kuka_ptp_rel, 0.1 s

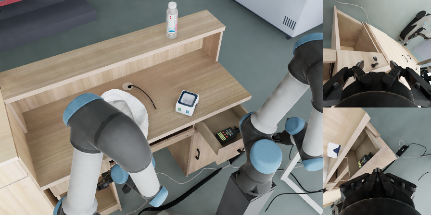R joints -297 -77 155 -134 -63 -87, 157 -564 -27, 63 24 -73, -41 -70 -59, 1. L joints -247 -67 147 -130 -52 68, 337 265 -27, 38 70 -60, -60 68 42, 85. Camera -332 300 1202, 57 -31 -76, -47 -88 0

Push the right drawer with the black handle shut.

R: PTP_REL {A1 1.16, A2 4.51, A3 -1.24, A4 -2.48, A5 0.82, A6 -1.40}
R: GRIP(0.0)
L: GRIP(85.0)
